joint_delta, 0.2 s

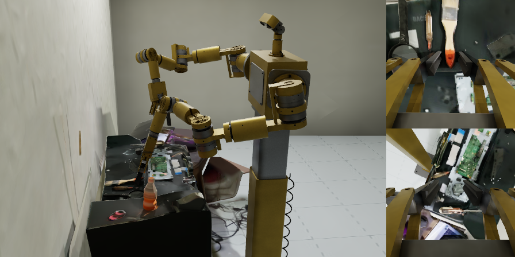R joints -13 59 39 -62 82 107 -70, 461 -207 160, -13 31 -94, 92 40 1, 54. L joints 12 86 -5 -60 -59 81 -68, 589 142 33, 34 -2 -94, -8 -100 -1, 39. Camera 509 1776 864, -10 -93 -34, -99 10 0

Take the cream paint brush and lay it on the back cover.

R497502498496499498506502 L475496484484486527501501
